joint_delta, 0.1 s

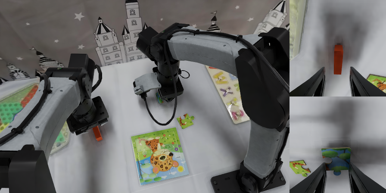R joints 25 113 79 -61 0 -65, 307 -84 37, -7 -4 -100, 100 0 -7, 38. L joints -16 92 59 -58 0 -27, 254 159 60, -2 1 -100, 20 -98 -1, 41. Camera 7 67 684, 43 -11 -90, -25 -97 0

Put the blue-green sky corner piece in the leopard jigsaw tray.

R606397407528503296488 L500500500500500500499
